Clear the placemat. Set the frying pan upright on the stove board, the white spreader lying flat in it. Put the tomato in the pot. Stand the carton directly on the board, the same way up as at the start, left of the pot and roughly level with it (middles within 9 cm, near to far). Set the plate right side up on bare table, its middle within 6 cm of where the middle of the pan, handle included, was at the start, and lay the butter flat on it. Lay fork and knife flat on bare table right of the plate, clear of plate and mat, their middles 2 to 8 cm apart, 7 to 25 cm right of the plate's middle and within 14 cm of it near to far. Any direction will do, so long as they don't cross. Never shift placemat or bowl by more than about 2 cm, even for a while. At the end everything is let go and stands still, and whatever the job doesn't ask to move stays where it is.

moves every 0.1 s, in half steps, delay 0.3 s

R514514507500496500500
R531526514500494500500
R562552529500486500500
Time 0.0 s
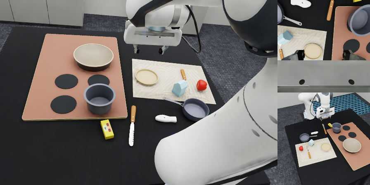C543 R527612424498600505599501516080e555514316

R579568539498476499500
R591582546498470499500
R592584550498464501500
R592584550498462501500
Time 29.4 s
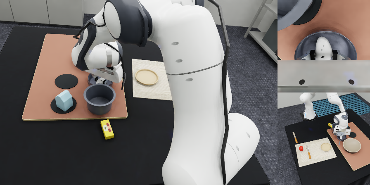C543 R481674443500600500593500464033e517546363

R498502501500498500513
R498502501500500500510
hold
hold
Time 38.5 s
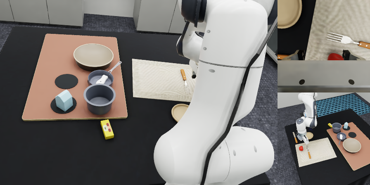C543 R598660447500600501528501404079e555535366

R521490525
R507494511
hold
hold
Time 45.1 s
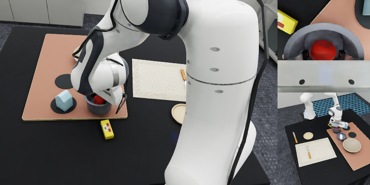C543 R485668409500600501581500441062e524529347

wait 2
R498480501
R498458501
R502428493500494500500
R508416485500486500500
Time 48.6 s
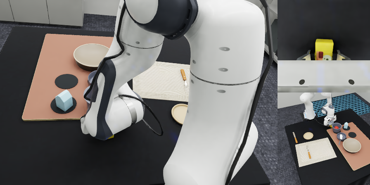C543 R497679378499600500591501542033e525528345

R536474509
R525488508
R509498502
hold
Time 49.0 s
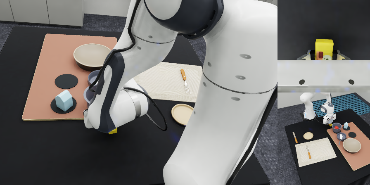C543 R501671380499600500591501541033e531523339

hold
hold
R520498505500502500490
R541498512500504500490
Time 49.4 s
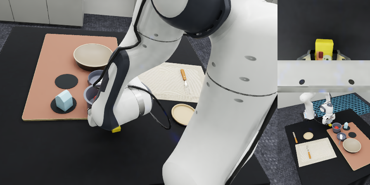C543 R503670380499600500591501541033e534522339

R580494528502506499490
R606492538502508499490
R626492543500510500490
R628492544501512502490
R628492544500512500490
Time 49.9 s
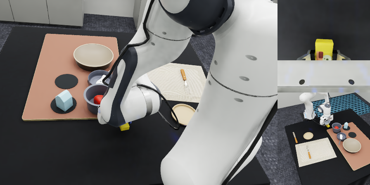C543 R514670384500600500593500537033e538521339

R626490543500512500490
R626490545500514500490
R629492546500514500490
R624500543498512501490
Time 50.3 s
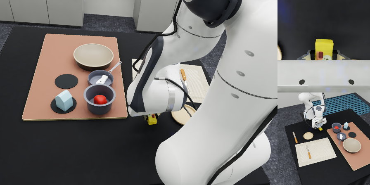C543 R542668393500600500596500528033e548520342

R617508543498510501490
R590528536500506500490
R565544526500504500490
R524548512
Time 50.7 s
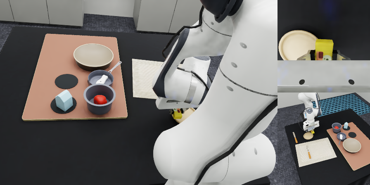C543 R569667402500600500598500518033e557521345

R506538507
R496518501
R496510501
R501504502500502500514
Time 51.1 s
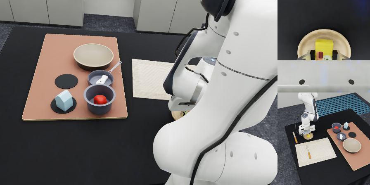C543 R581675406500600499599500516033e562527356

R501502502500500500513
R501500502500500500510
hold
hold
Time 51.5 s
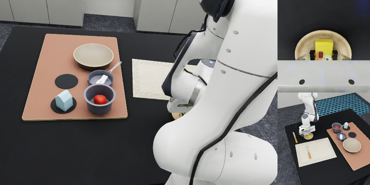C543 R581677406500600500599500516039e562528358

hold
R501480502
R499462502
R502446529
R505448550500502500500
R515472595500504500500
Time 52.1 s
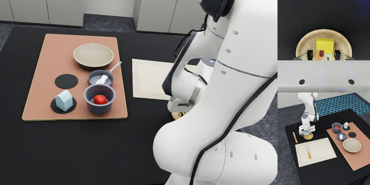C543 R581675407500600500599500515044e562528357

R518492619498506501500
R518508634498506501500
R515512633498506501500
R515508633500506500500
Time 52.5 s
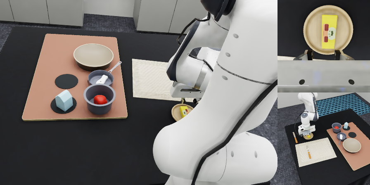C543 R583666421499600501599500513044e560526354

R517508632498506501500
R518508626498506501500
R518508619498506501500
R514506598
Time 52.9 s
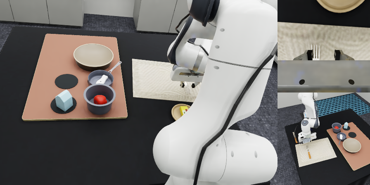C543 R586668449500600500600500509044e560537368

R511506578
R507504548500502500500
R505500532
R502500514
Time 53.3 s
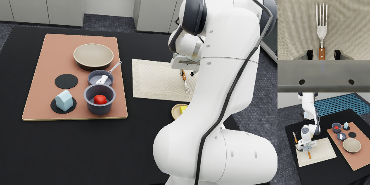C543 R589669472500600500600500506044e562550379

R501500504
hold
hold
hold
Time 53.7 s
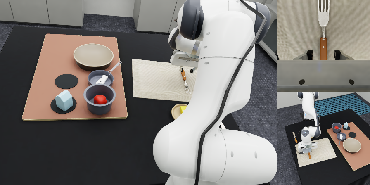C543 R590669477500600500600500505044e562555382

hold
R500520500
R501542502
R502554501
R501546504
R501518504501502502487
